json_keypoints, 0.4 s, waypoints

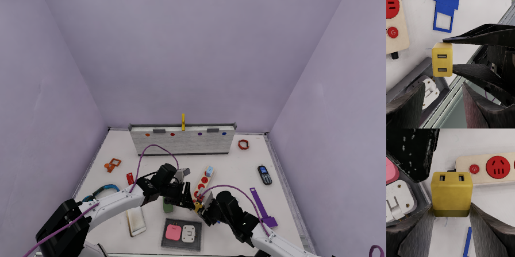R 201 -83 89, 41 70 -59, 86 -51 0, 40. L 212 -27 126, 5 -78 -62, -36 -60 72, 45. Camera -46 -24 880, 69 -1 -72, 1 -100 3
{"right": {"points": [151.1, -166.1, 159.0, 174.7, -67.2, 88.4, 226.7, -98.0, 88.6]}, "left": {"points": [205.6, 66.5, 200.8, 200.0, -46.5, 149.2, 223.5, -7.6, 102.6]}}

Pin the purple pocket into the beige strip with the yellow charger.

{"right": {"points": [153.5, -162.6, 162.6, 194.6, -71.7, 95.1, 211.9, -81.8, 95.1]}, "left": {"points": [207.7, 63.7, 199.6, 203.6, -49.1, 147.4, 226.6, -9.8, 101.1]}}
